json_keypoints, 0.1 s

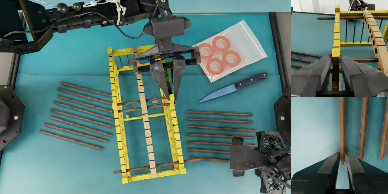R -118 -302 12, 0 1 -100, 100 -6 0, 6. L 24 -50 191, -94 -15 -30, -15 99 -1, 9. Camera -135 6 694, 29 1 -96, 0 -100 -1
{"right": {"points": [-117.9, -303.6, 132.3, -131.2, -301.4, 12.3, -105.6, -303.0, 12.2]}, "left": {"points": [137.3, -32.0, 226.9, 22.2, -35.7, 190.4, 26.6, -64.2, 190.7]}}

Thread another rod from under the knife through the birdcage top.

{"right": {"points": [-118.0, -303.6, 132.2, -128.6, -301.7, 12.3, -108.6, -303.0, 12.2]}, "left": {"points": [136.3, -32.8, 218.1, 22.8, -40.1, 178.6, 25.8, -59.9, 178.7]}}
